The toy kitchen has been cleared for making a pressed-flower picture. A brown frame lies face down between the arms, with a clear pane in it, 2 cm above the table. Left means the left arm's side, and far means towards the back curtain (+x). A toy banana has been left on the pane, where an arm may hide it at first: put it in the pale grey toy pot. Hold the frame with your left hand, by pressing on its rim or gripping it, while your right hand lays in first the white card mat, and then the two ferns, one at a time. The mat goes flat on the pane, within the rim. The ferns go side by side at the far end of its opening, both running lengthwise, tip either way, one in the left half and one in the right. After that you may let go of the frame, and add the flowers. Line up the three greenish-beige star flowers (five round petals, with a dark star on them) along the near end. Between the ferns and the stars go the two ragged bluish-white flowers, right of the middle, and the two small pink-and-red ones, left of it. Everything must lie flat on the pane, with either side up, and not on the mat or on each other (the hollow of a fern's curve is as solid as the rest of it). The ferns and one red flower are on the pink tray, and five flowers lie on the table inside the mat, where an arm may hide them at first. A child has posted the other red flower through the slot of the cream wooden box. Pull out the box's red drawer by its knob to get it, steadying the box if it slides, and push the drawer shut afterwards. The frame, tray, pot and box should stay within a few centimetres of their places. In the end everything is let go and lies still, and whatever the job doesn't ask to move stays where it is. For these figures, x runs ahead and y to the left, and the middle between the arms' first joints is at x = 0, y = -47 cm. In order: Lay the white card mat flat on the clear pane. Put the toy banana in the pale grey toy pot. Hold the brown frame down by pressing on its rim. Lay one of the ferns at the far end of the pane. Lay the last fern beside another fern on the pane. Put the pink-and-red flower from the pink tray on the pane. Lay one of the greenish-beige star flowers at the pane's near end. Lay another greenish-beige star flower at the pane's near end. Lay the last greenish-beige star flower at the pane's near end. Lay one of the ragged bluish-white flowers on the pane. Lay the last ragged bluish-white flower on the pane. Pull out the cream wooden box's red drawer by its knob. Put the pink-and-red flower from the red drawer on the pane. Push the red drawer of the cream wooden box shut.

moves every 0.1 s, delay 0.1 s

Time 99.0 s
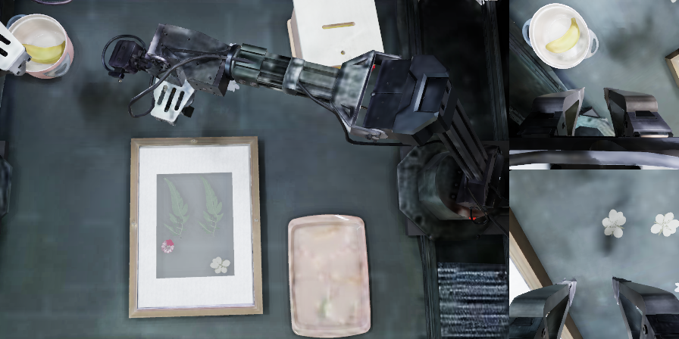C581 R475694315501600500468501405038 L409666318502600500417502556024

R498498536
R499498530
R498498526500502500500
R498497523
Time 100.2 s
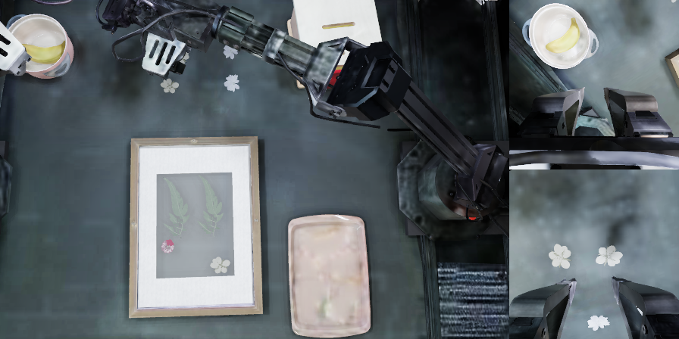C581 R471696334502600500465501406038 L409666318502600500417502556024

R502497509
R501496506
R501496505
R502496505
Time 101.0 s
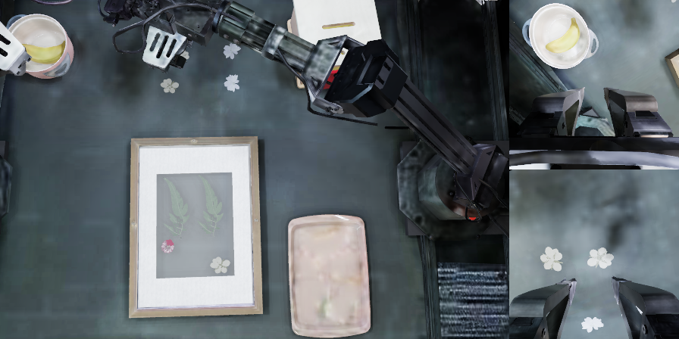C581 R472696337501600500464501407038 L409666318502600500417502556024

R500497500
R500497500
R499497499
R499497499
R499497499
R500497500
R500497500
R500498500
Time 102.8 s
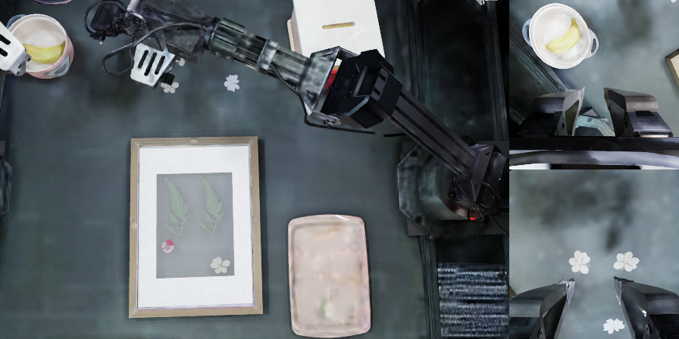C581 R466695328499600501465501406042 L409666318502600500417502556024

R494523489
R497524494
R500525495
R500524493
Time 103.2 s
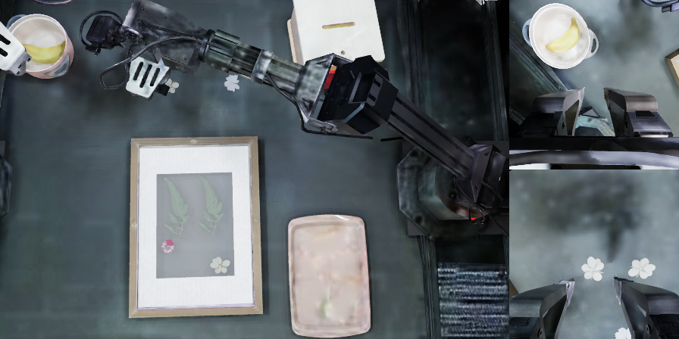C581 R464698325498600501465500406042 L409666318502600500417502556024

R501521494
R501521494
R500520494
R501521495
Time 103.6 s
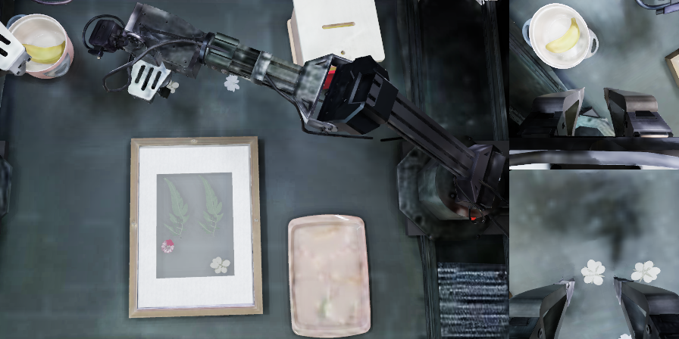C581 R464700324498600501465500406042 L409666318502600500417502556024

R501520495
R501519495
R501516495
R501515495
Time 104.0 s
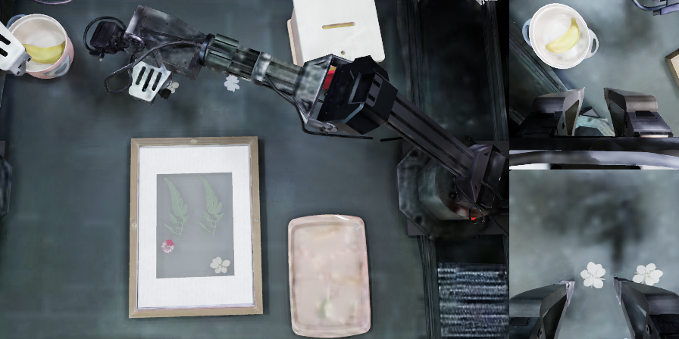C581 R464702324498600501465500406042 L409666318502600500417502556024

R501515495
R501515495499500498495
R501510496499500498495
R501506497499500499495
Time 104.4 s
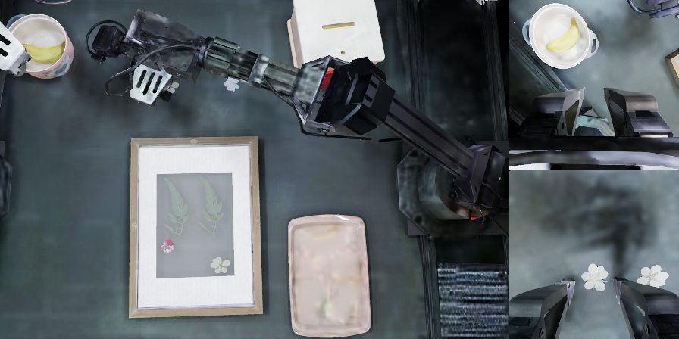C581 R464704324500600501465500406039 L409666318502600500417502556024

R500504498500500499495
R500504500500500499495
R500503499500500500495
R500503500500500500495
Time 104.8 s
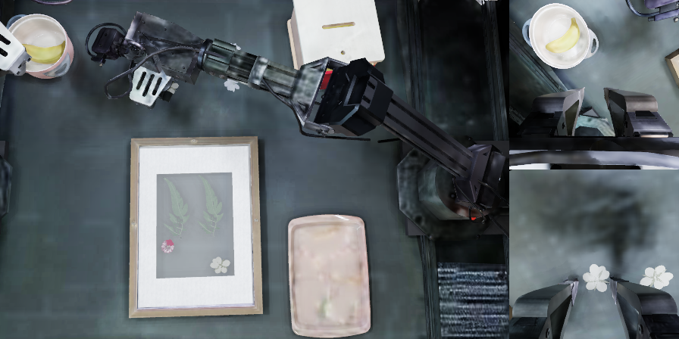C581 R464705323500600500465500406033 L409666318502600500417502556024

R501503500500500500495
R502503501500500499495
R502502501500500499495
R502503501500500499495
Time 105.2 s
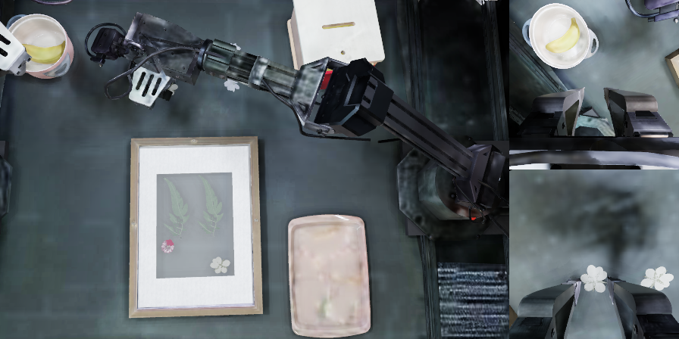C581 R464705323499600500465500406027 L409666318502600500417502556024

R502502501500500499495
R502502500500500499495
R502502501500500499508
R502503500
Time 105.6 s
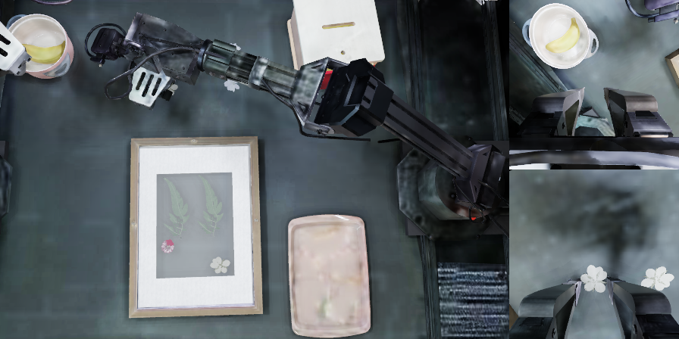C581 R464705323499600500465500406027 L409666318502600500417502556024

R502502501
R502503501
R501502500
R502503500
R502502500
R502503500
R502503500
R502502500
R502503500
R502503500
R502503501
R502503501
R504483492
R505463483
R505460471
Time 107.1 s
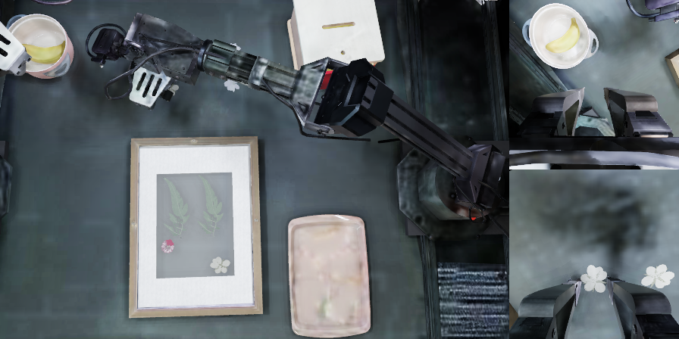C581 R465704322502600500464500407027 L409666318502600500417502556024

R500459463501499503500
R499464460501498504500
R499471473501499504500
R499477474501499503500
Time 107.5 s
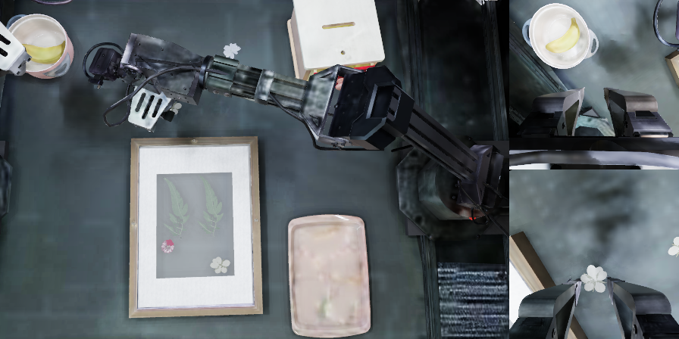C581 R467697309504600499466501406027 L409666318502600500417502556024

R498481469501499503500
R498483463501498503500
R496483469501498504500
R496483469501498504500
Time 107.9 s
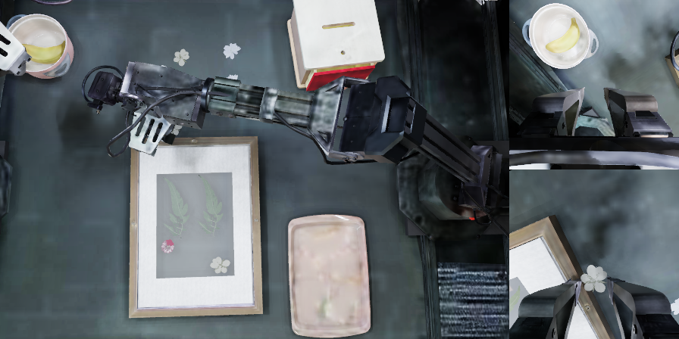C581 R468696298504600500467501406027 L409666318502600500417502556024

R498484468500499503500
R498484464500498503500
R497484471501498503500
R496484469501498504500
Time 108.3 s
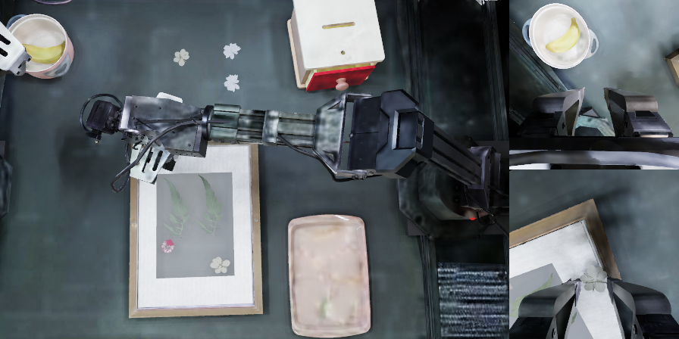C581 R468696287504600500468501405027 L409666318502600500417502556024

R497484467500499504500
R498484462500498504500
R497484471500498503500
R497485469500498503500
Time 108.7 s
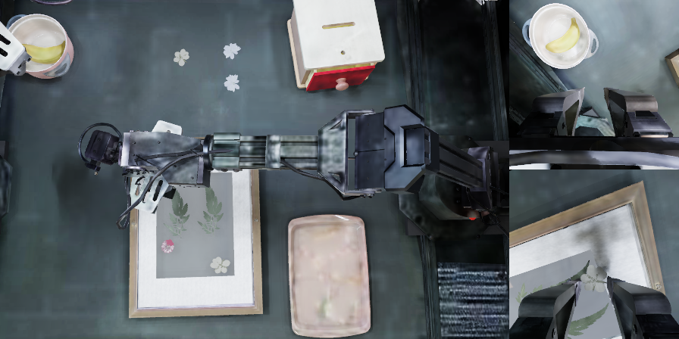C581 R468696275504600500470501405027 L409666318502600500417502556024

R497485467500498503500
R497485462500498503500
R497485469500498504500
R497485468500498504500
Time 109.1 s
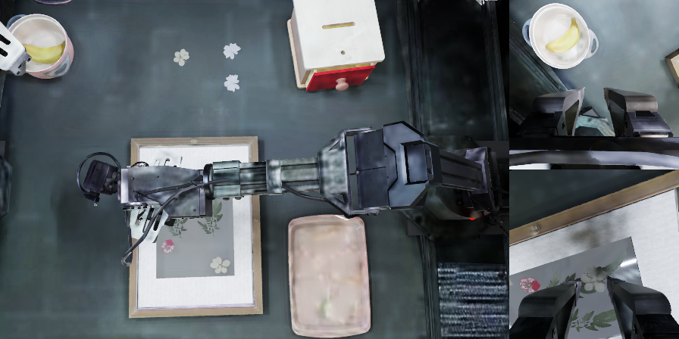C581 R469696263504600500472501404027 L409666318502600500417502556024

R496484467500499504500
R497485463500499503500
R496485470500498503500
R496488470500497503500
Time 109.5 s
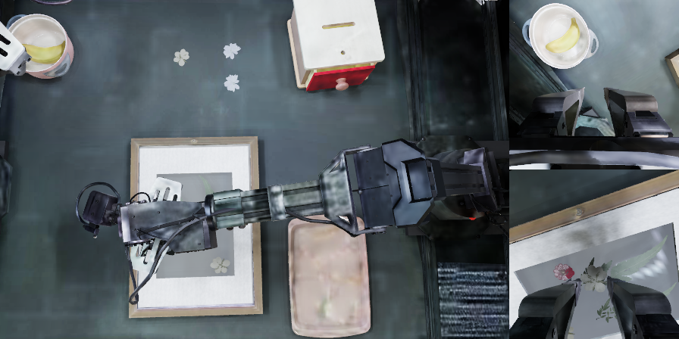C581 R470694252503600500473501404027 L409666318502600500417502556024

R495490473500498503500
R496492474
R497493474
R497493479
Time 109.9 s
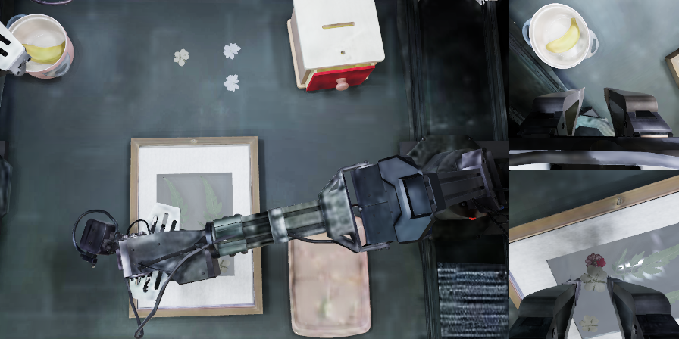C581 R470693242502600500475501403027 L409666318502600500417502556024

R496494488
R496496494
R496500496
R496501496
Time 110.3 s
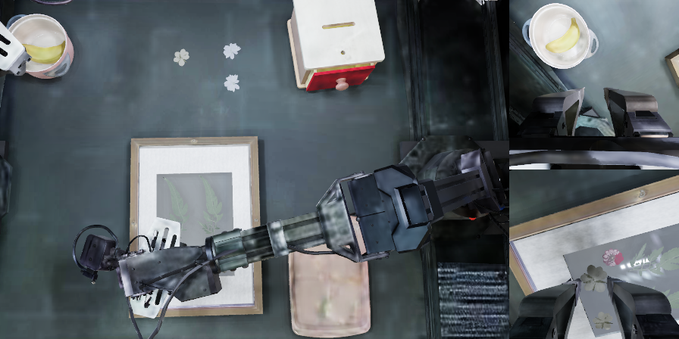C581 R470694238502600500476501403027 L409666318502600500417502556024

R497501495500499502500
R497502495
R498503495
R498502495
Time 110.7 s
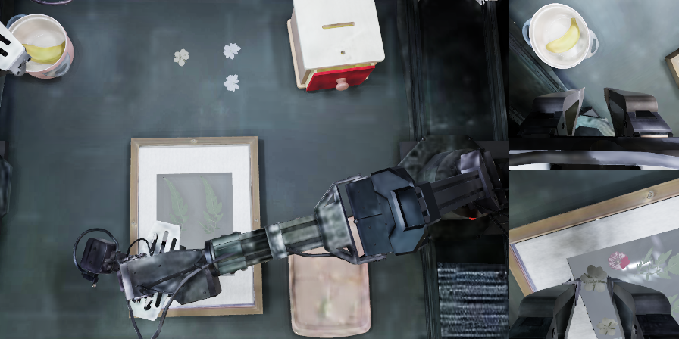C581 R469696236501600500476501403027 L409666318502600500417502556024

R499501497
R499498498
R500497499
R499496500
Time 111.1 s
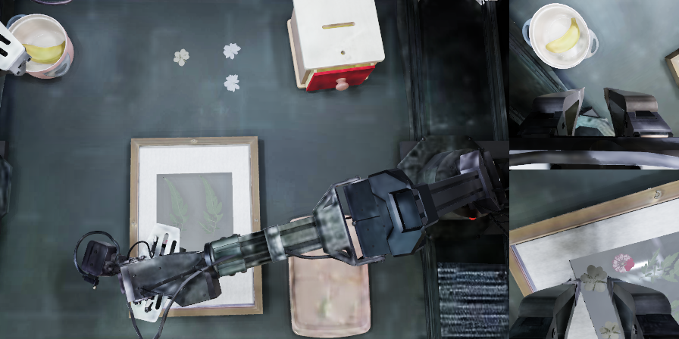C581 R469697235501600500476501403027 L409666318502600500417501556024

R499495500
R499497500
R500497500
R499496499
R500496499
R499497500
R499497500
R499497500
R499497500
R500497500
R499497500
R499498500
R499498500
R500497500
R500498500
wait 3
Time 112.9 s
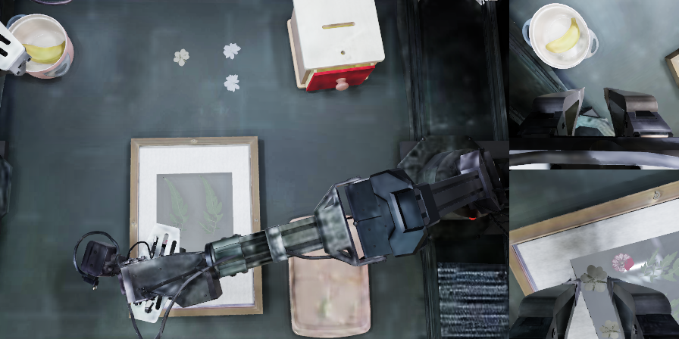C581 R469697235500600500476501403027 L409666318502600500417501556024

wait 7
R500500500500500500514
R500500500500500500511
R500501500500500500505
hold
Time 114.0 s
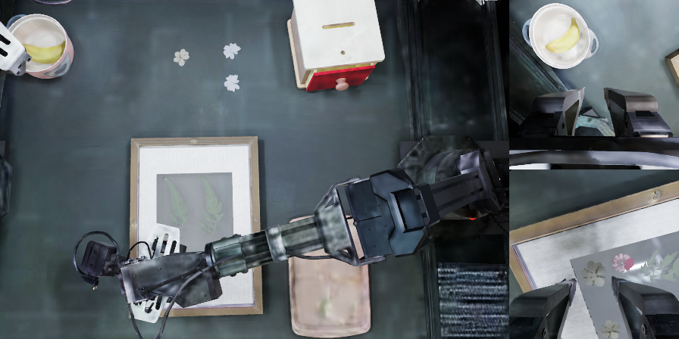C581 R469697235500600500476501403037 L409666318502600500417501556024

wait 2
R501491512500505500500
R503481523500511500500
R503483535500516500500
R503493546500519499500
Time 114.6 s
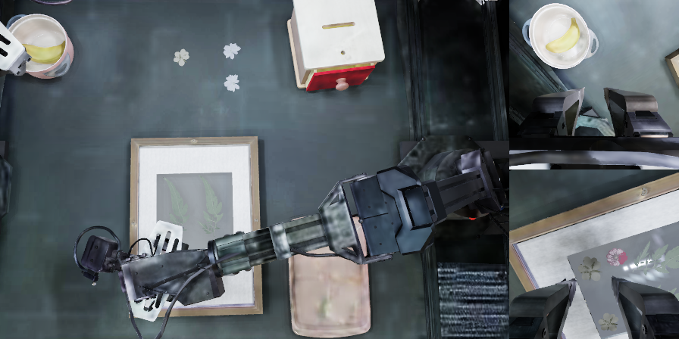C581 R470693238500600500470500405037 L409666318502600500417501556024

R502500540500516499500
R502502539500516500500
R503503539499517500500
R503503532499514500500
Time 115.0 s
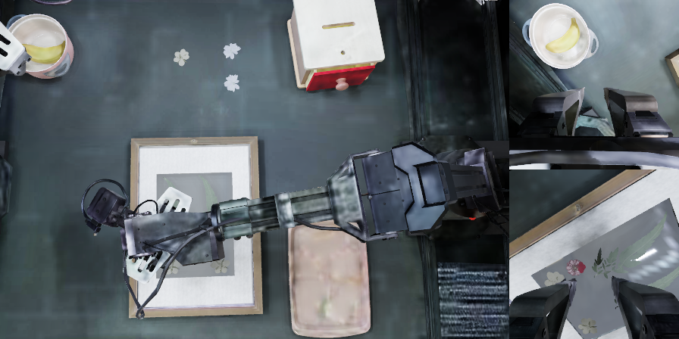C581 R470692251501600500451501413037 L409666318502600500417501556024

R503502538500516500500
R503502540500518500500
R503502534500515500500
R503503537500515500500
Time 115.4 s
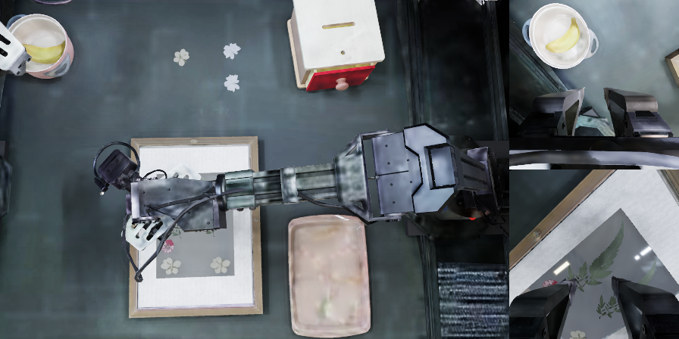C581 R471692262500600500436500423037 L409666318502600500417501556024

R504503541500517499500
R503503535500515499500
R504503538500516499500
R505503540500517499500
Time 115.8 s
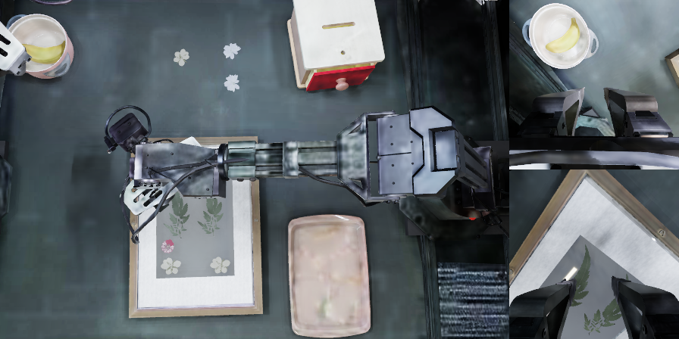C581 R471693274501600500423500436037 L409666318502600500417501556024

R504502534500514500500
R505503537500516500500
R505503540499518500500
R504503534499514499500
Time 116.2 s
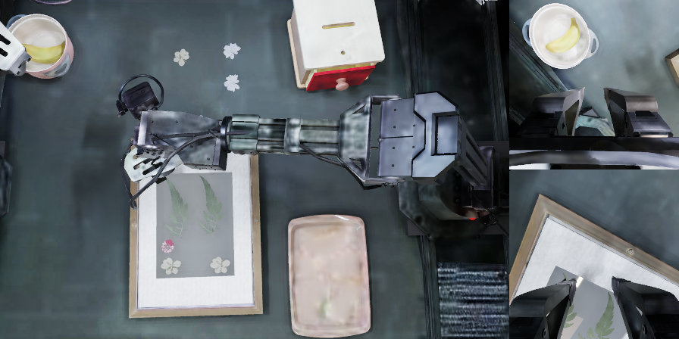C581 R472693285500600500412500452037 L409666318502600500417501556024

R505504538500515499500
R504504540500518500500
R503504535500515500500
R503505538500515500500
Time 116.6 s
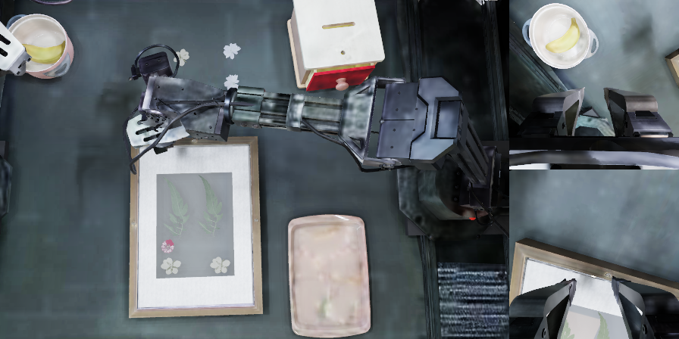C581 R473692296500600500405500469037 L409666318502600500417501556024

R503507541500517499500
R503509535499515498500
R505511539499516498500
R505511541499518498500
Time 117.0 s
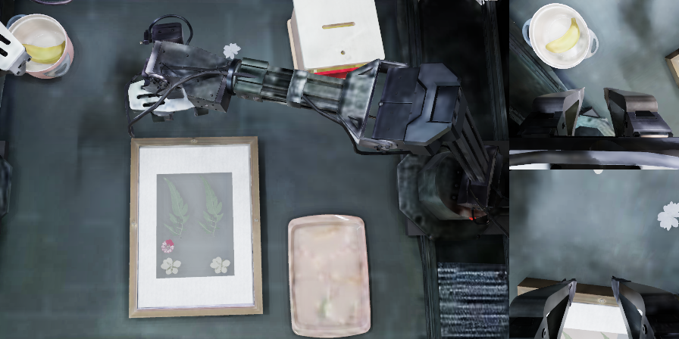C581 R474692308499600500401499487037 L409666318502600500417501556024

R504511535499515498500
R505511537499515499500
R505512540499517499500
R505511535499515498500
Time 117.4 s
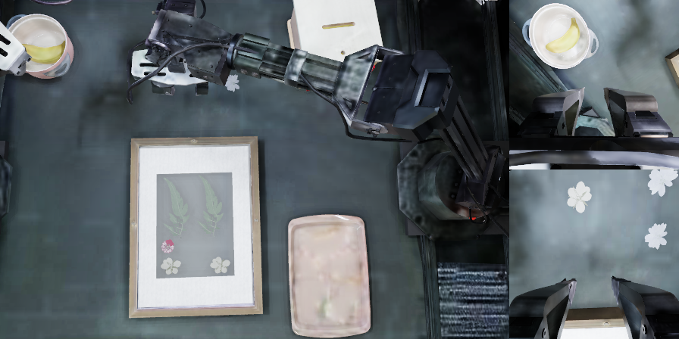C581 R474692319499600500400499505037 L409666318502600500417501556024

R506510537499515498500
R505510536499515498500
R505510534499515499500
R505510525499510499500
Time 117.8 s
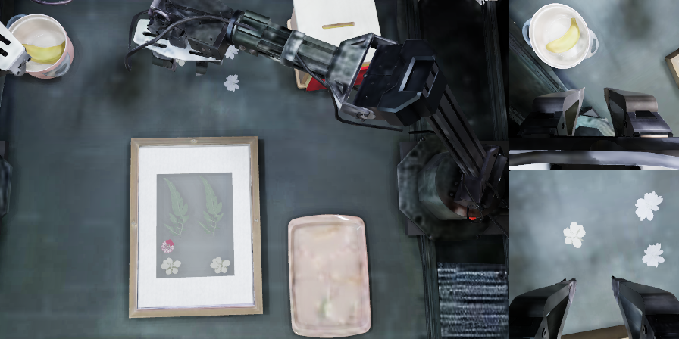C581 R474692330499600500403499523037 L409666318502600500417501556024

R505510521499508498500
R504511519499508498500
R504510519499508498500
R505510520499507499500
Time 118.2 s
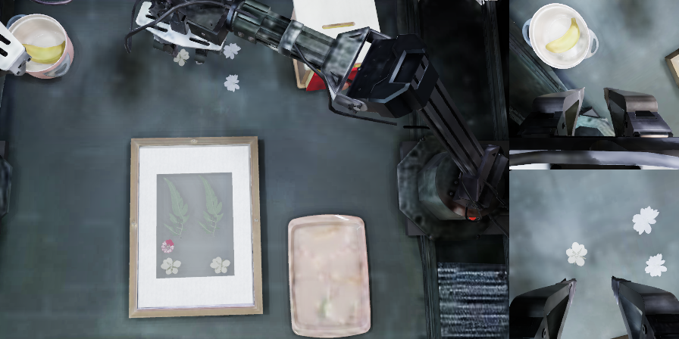C581 R475693336499600499405500532037 L409666318502600500417501556024

R505509517499506499500
R505510516499506499500
R504510514499506499500
R504510515499506498500
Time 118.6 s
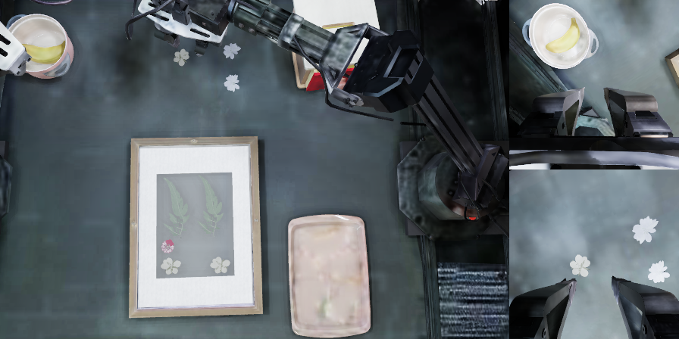C581 R475693340499600499407499538037 L409666318502600500417501556024

R505510514499505498500
R505510510499503498500
R504509508
R504510507
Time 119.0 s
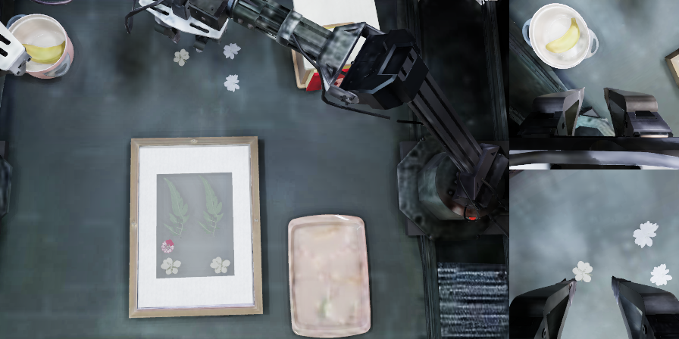C581 R475693342499600499409500541037 L409666318502600500417501556024

R503510506
R503509506
R504509507
R504506506
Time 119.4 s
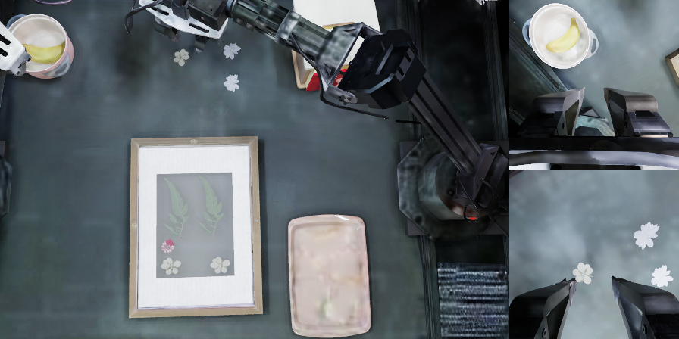C581 R475694342500600499409501541037 L409666318502600500417501556024

R503504503
R501502501
hold
hold
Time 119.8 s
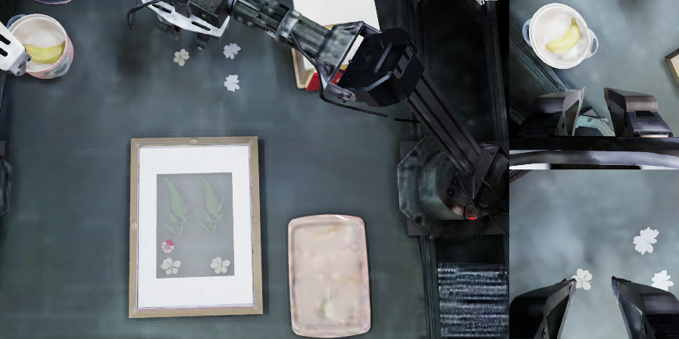C581 R476695344501600498409501542037 L409666318502600500417501556024

hold
R500502499
hold
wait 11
R490504494500500500507
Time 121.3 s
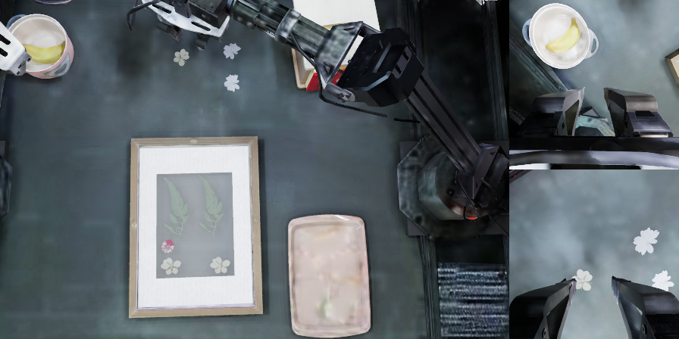C581 R476695344501600499409501542037 L409666318502600500417501556024

R482507489500500500507
R480508486
R485511486
R492513492
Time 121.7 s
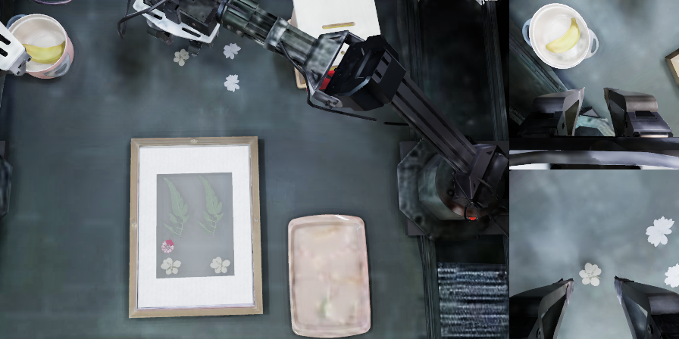C581 R471698341501600499410501543044 L409666318502600500417501556024

R497514497
R499513498
R500513498
R501509499
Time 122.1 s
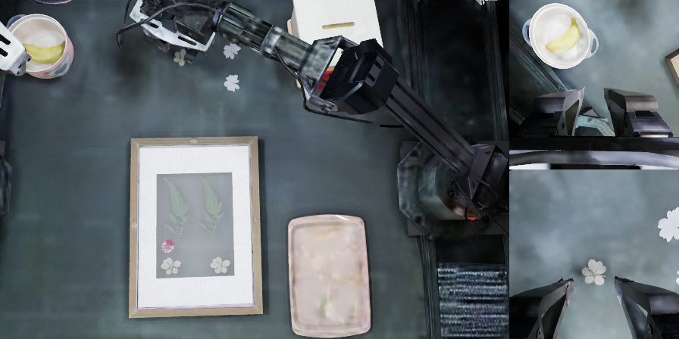C581 R469701340500600499409500542044 L409666318502600500417501556024

R501509497
R502511497
R501511497
R501508498
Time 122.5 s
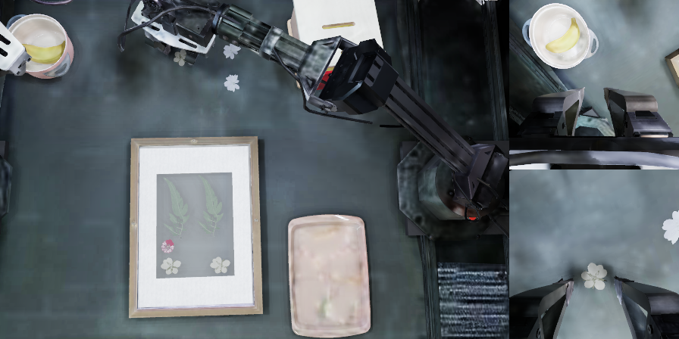C581 R469704340500600499410500543044 L409666318502600500417501556024

R501506497
R502506497
R502505498
R502503498
